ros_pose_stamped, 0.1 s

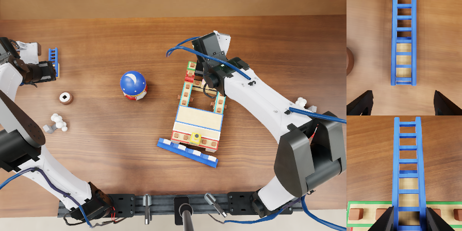R 447 -111 140, 63 -15 -76, -23 -97 0, 31. L 463 487 65, 49 7 -87, 14 -99 0, 55. Camera 61 29 780, 30 -1 -95, -2 -100 0
right_pose: {position: {x: 0.4471, y: -0.1113, z: 0.1399}, orientation: {x: 0.932, y: -0.111, z: 0.344, w: 0.039}}
right_gripper: {position: 0.0309}
left_pose: {position: {x: 0.4631, y: 0.4872, z: 0.0648}, orientation: {x: -0.964, y: -0.070, z: -0.256, w: 0.020}}
left_gripper: {position: 0.0550}

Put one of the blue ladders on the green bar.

right_pose: {position: {x: 0.4473, y: -0.1112, z: 0.1367}, orientation: {x: 0.932, y: -0.115, z: 0.341, w: 0.040}}
right_gripper: {position: 0.0000}
left_pose: {position: {x: 0.4629, y: 0.4870, z: 0.0645}, orientation: {x: -0.964, y: -0.070, z: -0.256, w: 0.019}}
left_gripper: {position: 0.0555}
